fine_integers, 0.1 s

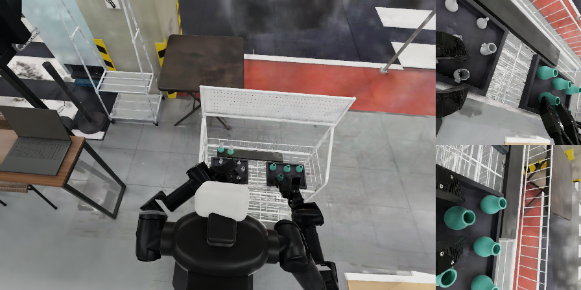R 442 -345 59, 80 13 -59, 16 -99 0, 52. L 422 -95 62, 27 -63 -73, -92 -39 0, 35. Camera -101 12 1335, 50 2 -87, 7 -100 2
44247,-34503,5883,-27258,-2125,-13942,5243,42249,-9479,6236,21639,-14384,8573,3489

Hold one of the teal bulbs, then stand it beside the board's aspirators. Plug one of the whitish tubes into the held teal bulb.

44201,-34272,5359,-27248,-2119,-13917,5243,42113,-9560,6077,21642,-14370,8557,3509
